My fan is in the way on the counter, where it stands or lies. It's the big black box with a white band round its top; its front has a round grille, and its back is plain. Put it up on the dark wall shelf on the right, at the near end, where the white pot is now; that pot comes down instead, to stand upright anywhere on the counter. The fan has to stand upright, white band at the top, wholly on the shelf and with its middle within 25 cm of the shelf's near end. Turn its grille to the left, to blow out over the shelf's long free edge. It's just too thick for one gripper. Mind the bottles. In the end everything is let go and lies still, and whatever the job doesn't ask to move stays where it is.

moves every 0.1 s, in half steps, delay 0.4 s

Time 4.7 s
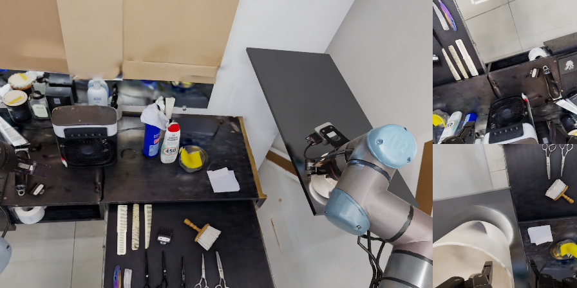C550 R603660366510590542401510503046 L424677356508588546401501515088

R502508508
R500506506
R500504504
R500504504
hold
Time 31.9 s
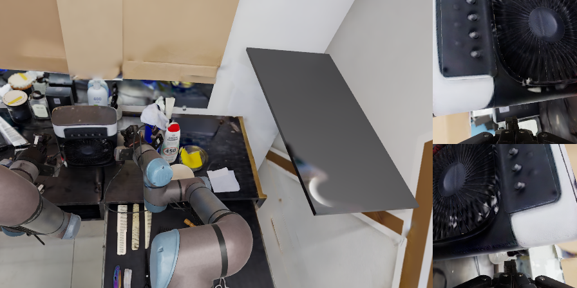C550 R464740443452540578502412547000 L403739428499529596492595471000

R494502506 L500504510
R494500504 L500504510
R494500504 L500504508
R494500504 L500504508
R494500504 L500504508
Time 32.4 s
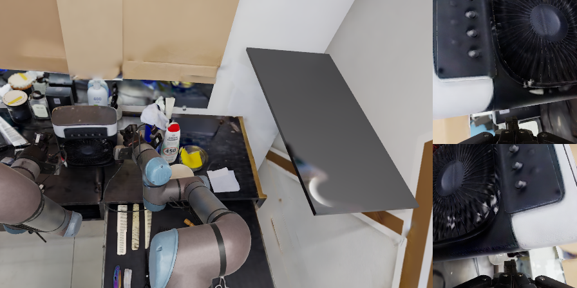C550 R463741444452540578502412547000 L403739429499529596492595471000

R494500506 L500504508
R494500506 L500504508
R494502506 L500504508
R496502504 L500504508
R496502504 L500504508
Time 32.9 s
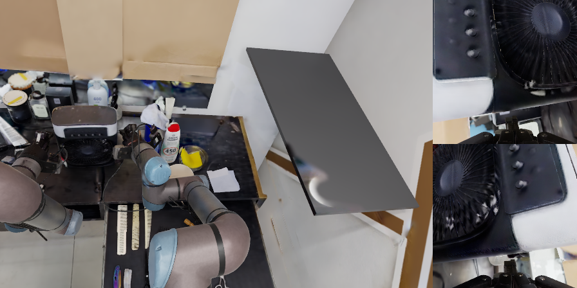C550 R462741445452540578502412547000 L403740431499529596492595471000

R496500504 L500504506
R496500502 L500504504
L500502504
L498502502
hold
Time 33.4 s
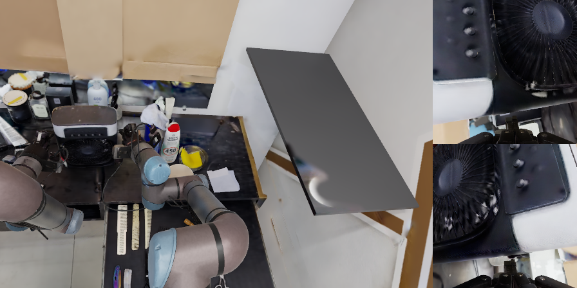C550 R462742446452540578502412547000 L403740432499529596492595471000

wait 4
R498500500 L502500500
R496500500 L504500500
R496500498 L506500502
R494500498 L508500502
R494500498 L510500502
R492500498 L510500502
R494500498 L508500502
R494500498 L508500502
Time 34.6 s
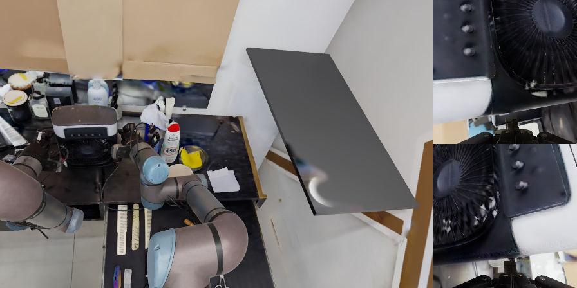C550 R461742446452540578502412547000 L403740432499529596492595471000

R494500498 L510500502
R494500498 L510500502
R494500498 L510500502
R492500498 L510500502
R494500498 L508500502
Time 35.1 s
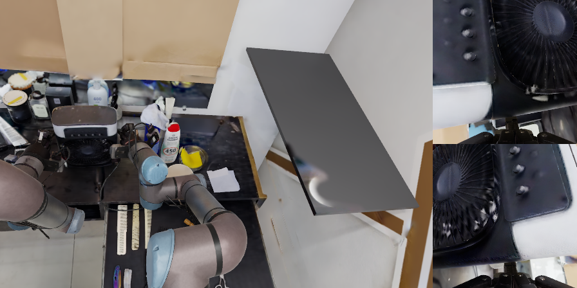C550 R460742446452540578502412547000 L404740433499529596492595471000

R494500498 L508500502
R494500498 L508500502
R494500496 L508500502
R494500496 L508500502
R494500496 L508500500
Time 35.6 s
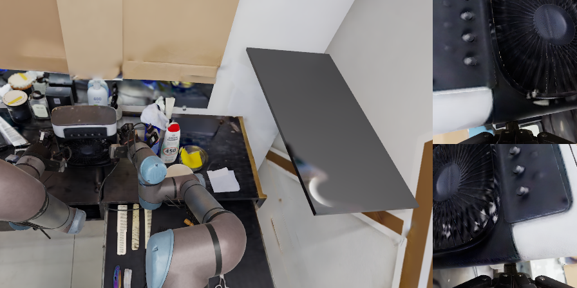C550 R459742446452540578502412547000 L405740433498529596492595471000

R494500496 L508500500
R494500496 L508500500
R494500496 L508500500
R496500496 L508500502
R496500496 L508500502
R494500496 L510500502
R492500496 L510500502
R492498492498500500500 L510498502
R492496490498502500500 L510496500500504498500
R493492484498504500500 L510494500500508498500
R493488478500506500500 L510492500500510498500
R495484470500510502500 L508490498500514498500
R494482464502512502500 L508488498502516500500
R494482456502516502500 L508488498502520500500
R494482452502518502500 L508490498502522500500
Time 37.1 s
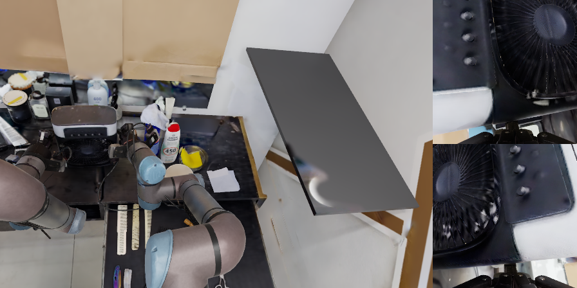C550 R460742445454541579503412548000 L405740433499529596492595471000

R494484460502514502500 L508490498502520500500
R492486456502514500500 L508492498502520500500
R492486456502516500500 L510494496500522500500
R492486458502514500500 L510496498500520500500
R492486454502516502500 L510498496500522500500
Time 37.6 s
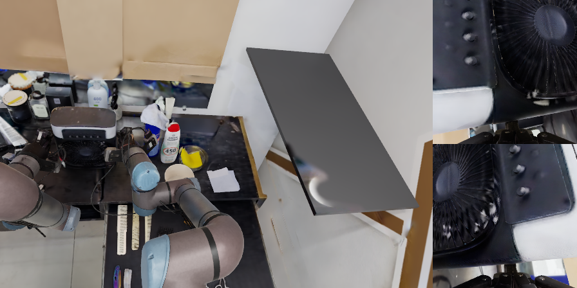C550 R460741440461541582507412547000 L405740432507529595490595472000

R492486452502518502500 L510498496500522498500
R492486454502516502500 L510498496500522498500
R492486452502518502500 L512498495500522498500
R490486452502518502500 L512498495500524500500
R490486456502516502500 L512500495500522500500
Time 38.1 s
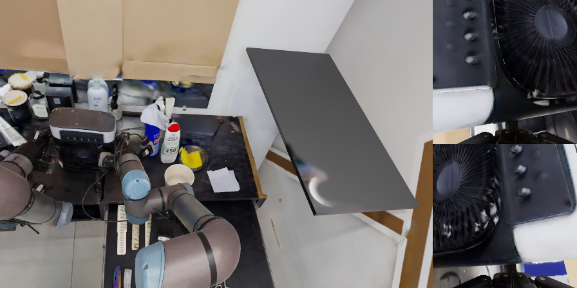C550 R461741435469541586511412546000 L404739432516529594487595473000

R490486454502516502500 L512500495500522500500
R490486454502516502500 L514500495500522500500
R490486454502516502500 L514500495500522498500
R488486456502516502500 L514498495502522498500
R488486458502514502500 L514498495502520498500
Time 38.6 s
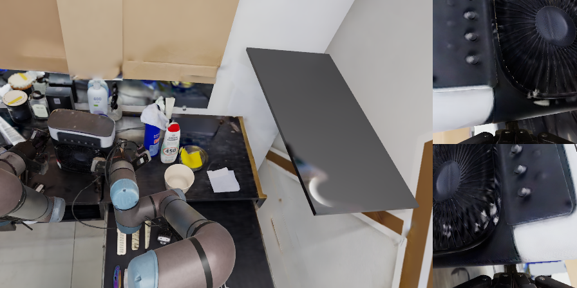C550 R461741429478541588516412545000 L405739431525529592485595474000

R488486460502512502500 L514498495502518500500
R488488464500512502500 L514498495500518500500
R489488468500510502500 L516500495500516500500
R489490470500510502500 L516500495500516500500
R489490472502508502500 L516500495500514500500
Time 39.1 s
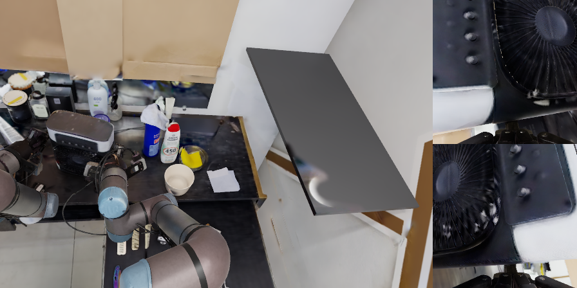C550 R461741423486541590520412543000 L405739431534529590483596476000

R489490474502506500500 L514500495500514498500
R487490477502506500500 L514502495500512498500
R487490479 L514502495500512498500
R487492481500504502500 L514502495500510500500
R489492482 L514502495500510500500
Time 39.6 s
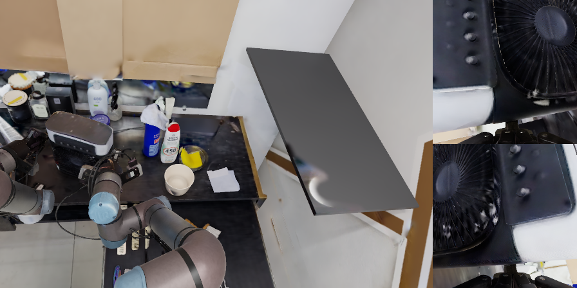C550 R460741419492541591523412542000 L405739430540529587481595477000

R489492484500504502500 L514502495500510500500
R489490484 L514500495500508500500
R489490486 L514500495500508498500
R489490488 L514500497500508498500
R489492488502502502500 L514500497500508498500
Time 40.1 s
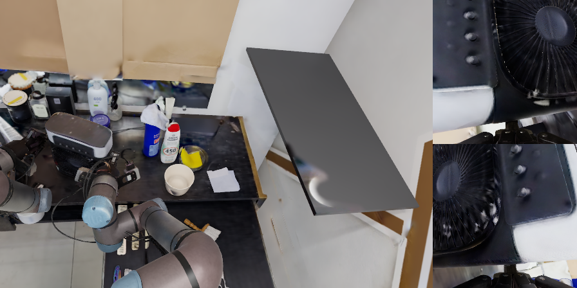C550 R460742417496541591524412541000 L405739430543529586480595478000

R489492488 L514502497500508498500
R487492489 L514502497500506500500
R487494489 L514502495500506500500
R487494489502502502500 L514500495500506500500
R490496490 L514500495500506500500
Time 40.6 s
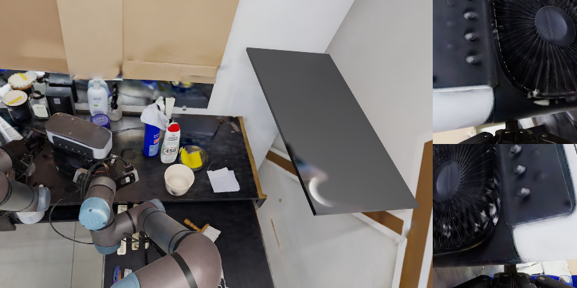C550 R460742415498541591525412540000 L406740430545529584480595478000

R490498490 L514502497500506498500
R490500492 L512504497
R490498494 L512504497
R490500496 L512504497
R492502496 L510504498
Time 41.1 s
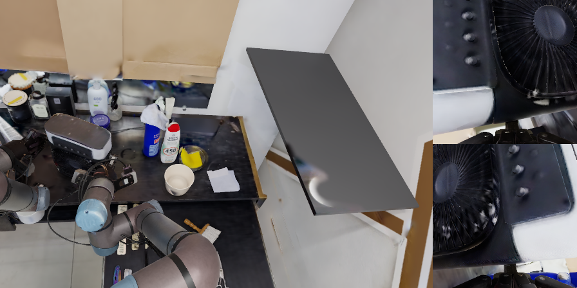C550 R460741414500541591526412539000 L406740430546529584479595478000

R492502496 L510504498
R492500496 L510504498
R492500496 L510504498
R492500496 L510502498
R492500496 L510502498
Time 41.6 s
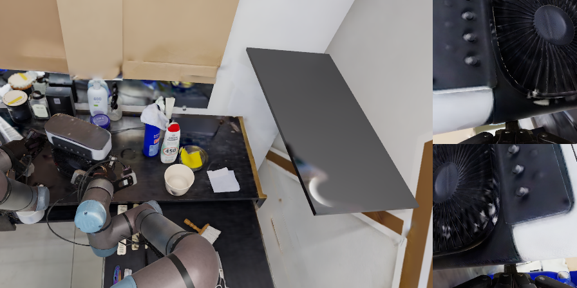C550 R460742414500540592527412539000 L406740430547529584479596479001

R492500496 L510502498
R492500496 L510502498
R492500496 L510502498
R502504494498496500540 L508502498
R514508489498496500540 L508502498
R523512487498496500540 L506502498
R532510489500498502540 L502502500
R534514491492496506540 L498502500
R536520492485494513540 L492502502
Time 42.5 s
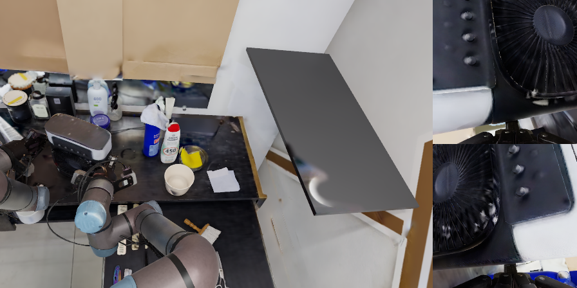C550 R460742413499540591526412539001 L406740430547529584479596479001

R528520495483492513540 L490500502
R518526497473488519540 L488502503502498500500
R508532500465486526526 L486502505
R500536502457482530513 L486504505504496500500
R498538502453480534500 L486504503504496500500
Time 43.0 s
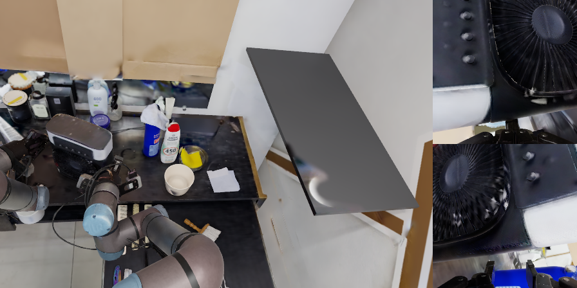C550 R464746412496544590528414543054 L406741430548529583479596479001

R496540502451480534500 L490506502506494500500
R494540500450480536500 L492508500506494500500
R496530500461484528500 L494506500504494500500
R496528500461484528500 L496506500504496500500
R496524502463486526500 L500506500504496500500
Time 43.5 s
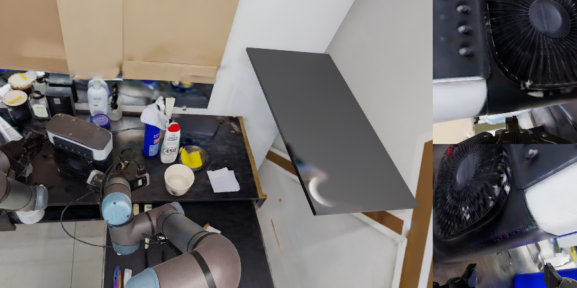C550 R464752412481560578534429562081 L404741430547527584480596480001

R498520502469488523500 L500506500
R498520502469488523500 L502506500504496500500
R498518502471488523500 L502506498504496500500
R496518504471486523500 L502506498504496500500
R498516502475490517500 L502504498
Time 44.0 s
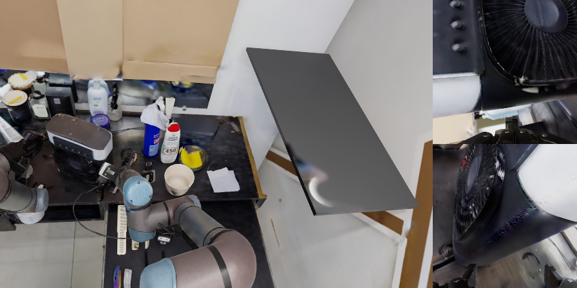C550 R463758412465571561537450579081 L403742430544525586480596482001

R498520502477490517500 L502504500
R498518502477490515500 L502504500502496500500
R498518502479490515500 L502504500
R500518502479492515500 L500504500
R500516502481492515500 L500504500502498500500
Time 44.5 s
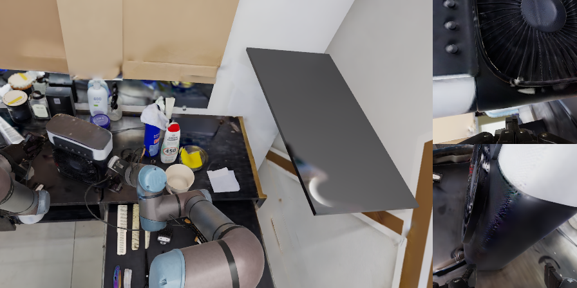C550 R462761412454575548536466587081 L403743430543524587481597483001

R500514502483492513500
R500512502485494513500
R500512502484494511500 L500502500502498500500
R500510502486494511500
R500510502488494509500
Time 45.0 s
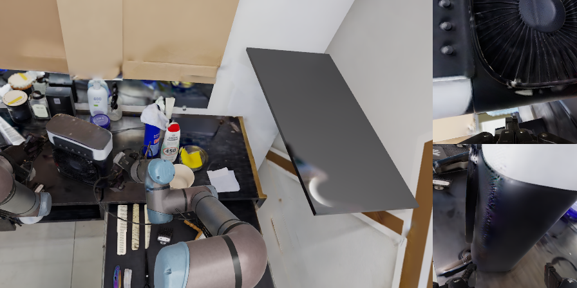C550 R462763412446576537534479592081 L403744430541523588481597484001

R500508502488496509500 L500500498
R500508502490496506500 L500500498
R502508502490496506500 L500502498
R502506502492496506500 L500502500
R502506502492496506500 L498502500502500500500
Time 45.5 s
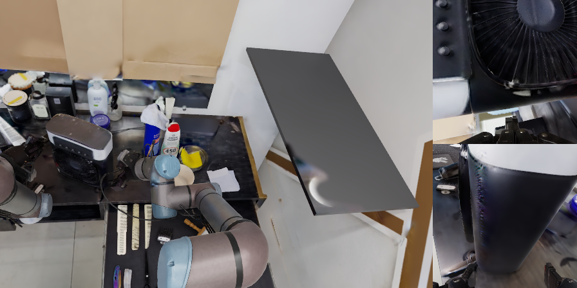C550 R462765412441575530532488594081 L403744430540522589481597485001

R502506502492496506500
R502506502492496506500
R500506502492496506500
R500508502490496506500 L498500500502498500500
R500508502490496506500
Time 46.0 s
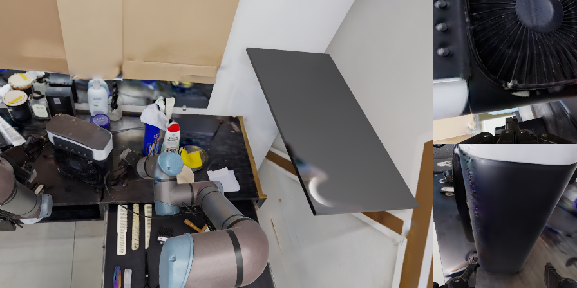C550 R461766412438575525531493595081 L403745430540522589481597485001

R502506502492498506500
R502504500494498504500
hold
hold
hold
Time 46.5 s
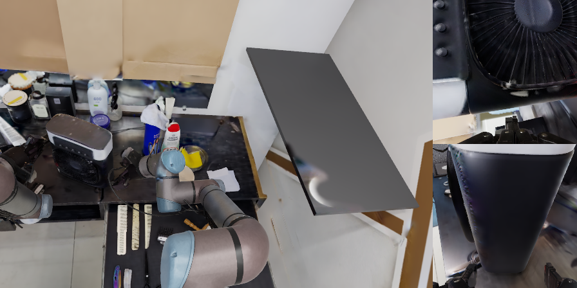C550 R461767413436574521529498596081 L403744430540521589481597486001

hold
hold
hold
hold
hold
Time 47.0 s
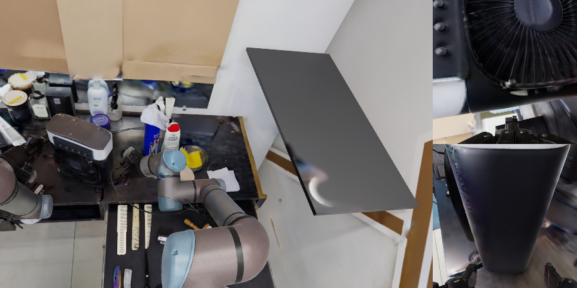C550 R461768412435573519528500596081 L403745430540521589481597486001

hold
R494506500
R488510501 L502500498
R482516501 L502500496
R480518501 L502500496
R480518501 L504498494
R480516501 L504498496
R482516499 L504498496
R484514499 L502496496
R486512499 L502496496
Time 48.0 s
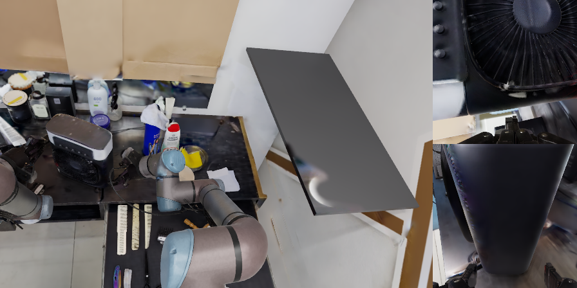C550 R460770413435573519528500596081 L403745430540521589481597485001

R486508501 L502496496
R486506503 L502496496
R486504503 L502496498
R488502503 L502496498
R488502503 L502496498
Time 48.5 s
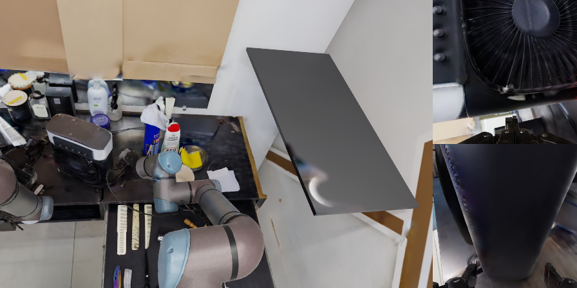C550 R457772413435573519528500596081 L403745429540521589481597485001

R488500503 L500496498
R490500502 L500496498
R490500502
R490502502 L500498498
R490502502 L502500498500498500500
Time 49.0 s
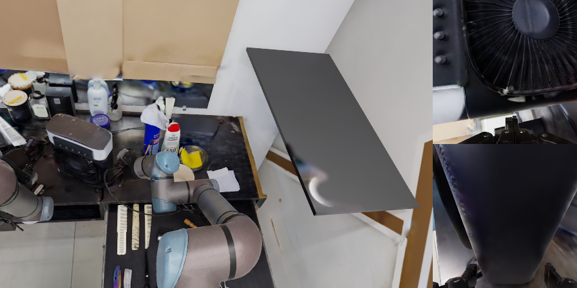C550 R456772413435573519528500596081 L404745428540521589481597485001

R490502502
R490502500
R490502500
R490502500
R490502502 L502502498
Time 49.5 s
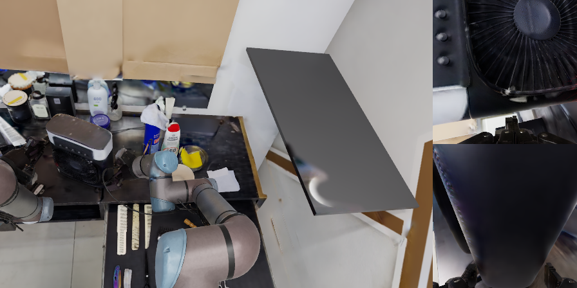C550 R454772414435573519528500596081 L404745428539521590481597486001

R492502502
R494502500
hold
hold
hold
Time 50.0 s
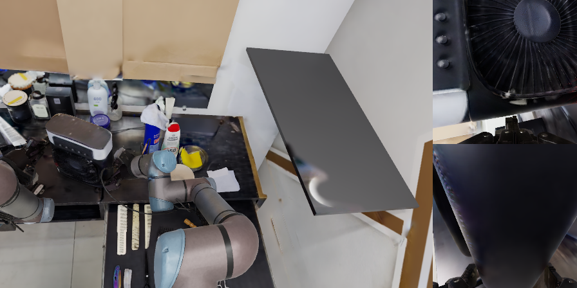C550 R453772414435573519528500596081 L404745428539521590482597485001

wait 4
R500498500500500500460
R500498500500500500460
R502498500500500500460
R502500500
R502500500
hold
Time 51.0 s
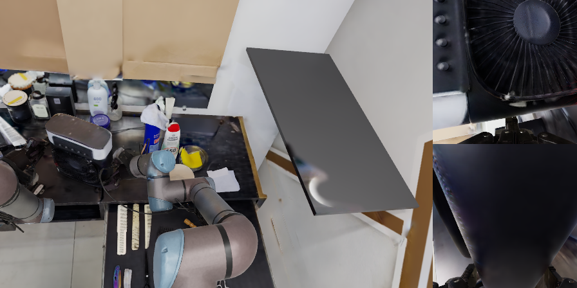C550 R452772414435573519528500596081 L404745428539521590482597485001

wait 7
L504500500
L508500498
L510500498
L512500497
R500492500 L508492496
R500486500 L506484496
R502472498 L504470496
R502458498 L504458496
R500440496 L504444494
R500426496 L504434494
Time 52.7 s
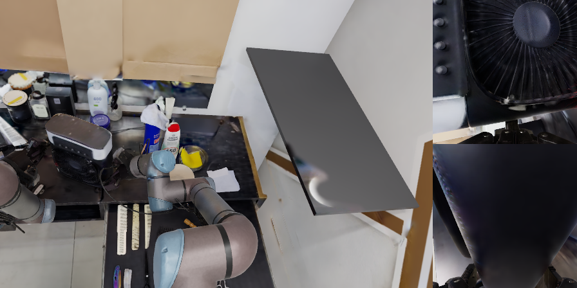C550 R452772414435573519528500596081 L405745427539521590481597485001

R500438498 L504446494
R500452498 L504460496
R500468500 L504476496
R500480500 L504486498
R498486502 L504492498
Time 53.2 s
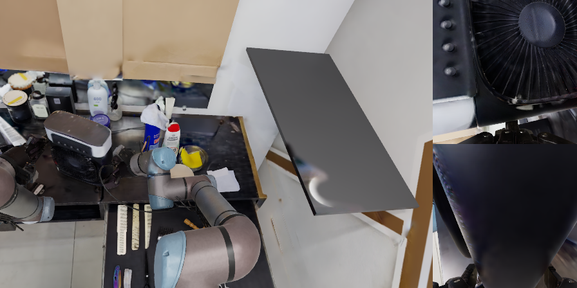C550 R453766413435574519528501596081 L405738427539521590481597485001

R498488502 L504496498
R498490502 L504496498
R498492502 L504498500
R498494502
R498494502
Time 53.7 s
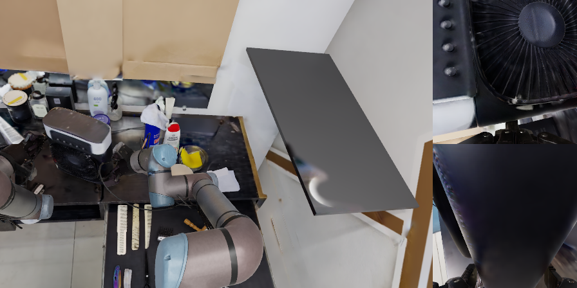C550 R453763413435574519528501596081 L405735427539521590481597485001

R498494502
R512484495502502500490 L516492497500504500500
R524474489502504500490 L532482497500506500500
R545460480502510500490 L554466494500510500500
R561448471502512502490 L572454491500514500500
R580432462500518502490 L596438488500518500500
R596420454500520502490 L614426487500522500500
R612408447500524500490 L631414484500526500500
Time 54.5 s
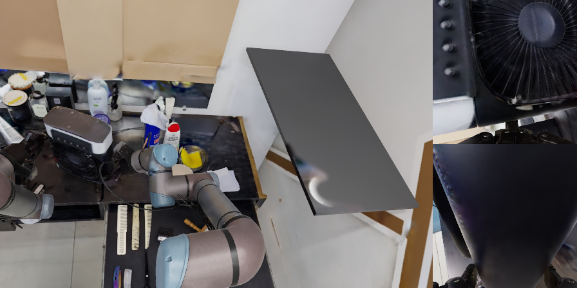C550 R455761412435574520529500596081 L407733426540521589481597486001

R621400441502528500490 L643406482500528500500
R629394438502528500490 L653400479500530500500
R598418452502522500490 L619422483500524500500
R600416452502522500490 L623420483500524500500
R602414449502524500490 L627418482500524500500
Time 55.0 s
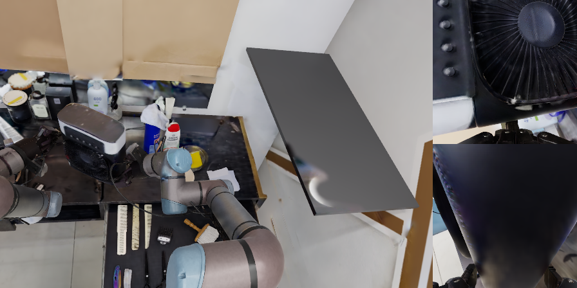C550 R469750405437574526539501592081 L423722425549521585480597488001

R614406445500526500490 L641410480500526500500
R621398441500528502490 L653402479500528500500
R596420454500522502490 L621424483500524500500
R598418454500522502490 L623422483500524500500
R600416452502522500490 L627418480500524500500
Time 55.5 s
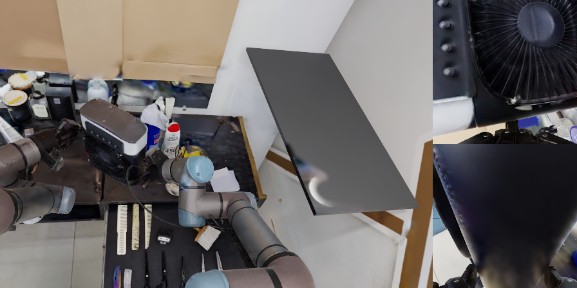C550 R485737397442574534551500586081 L443709422559521578479597490001

R610408447502526500490 L641410480500526500500
R618402443502528500490 L653402477500528500500
R592424456500522500490 L621424481500522500500
R594422454500522500490 L623422481500524500500
R596418454500522500490 L629418478500524500500
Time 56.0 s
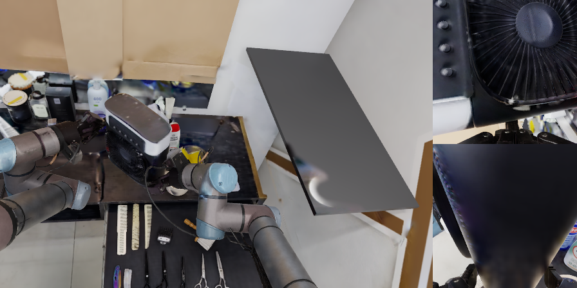C550 R502724389446573541561500579081 L462696420569521570478597493001

R608410449500524500490 L641410478500526500500
R616402445500526500490 L653402475500528500500
R590424458500520500490 L621424479500522500500
R592422456500522500490 L623422479500524500500
R594420456500522500490 L629420476500524500500
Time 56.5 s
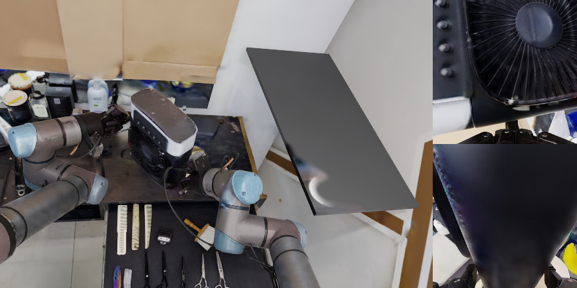C550 R517711382452573548571500571081 L482683417577521561477597496001

R604412451500524500490 L641410474500526500500
R612404449502526500490 L653404471500528500500
R586426460502520500490 L621424477502522500500
R588422460502522500490 L623422477502522500500
R592418458502522500490 L627420476502524500500
